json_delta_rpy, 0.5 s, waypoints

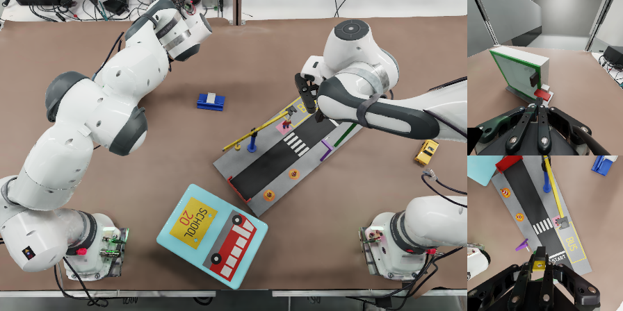R 366 -269 236, -2 -13 -99, 97 25 -5, 24. L 592 396 143, -13 82 -56, 99 16 0, 0. Camera -80 21 1045, 34 1 -94, 0 -100 -1

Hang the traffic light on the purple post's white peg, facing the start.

{"right": {"position": {"x": -25.5, "y": -30.1, "z": -11.7}, "rotation": {"roll": 2.9, "pitch": -2.4, "yaw": 18.1}, "grip": 0.00}, "left": {"position": {"x": 0.0, "y": 0.1, "z": 0.2}}}
